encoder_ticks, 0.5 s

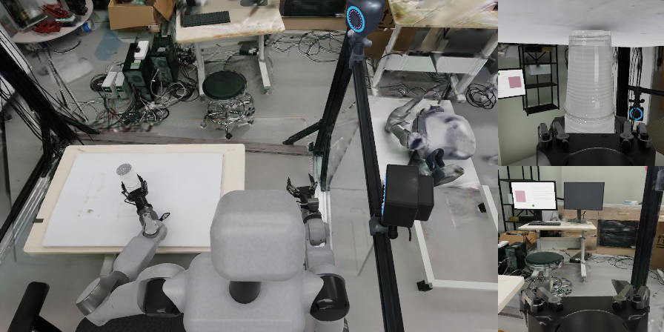R joints -76 80 33 116 7 -24 -6, 543 -216 173, 97 12 -23, 13 -99 3, 88. L joints 61 -40 -1 -83 136 31 47, 553 557 143, 84 53 10, -53 85 0, 68. Camera -145 -34 1317, 54 3 -84, 1 -100 -3
1182,2957,2421,3371,2127,1777,1983,88,2746,1591,2031,1102,3591,2404,2583,68

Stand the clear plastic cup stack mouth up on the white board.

1182,2957,2421,3371,2127,1777,1983,88,2748,1586,2030,1107,3592,2407,2580,88
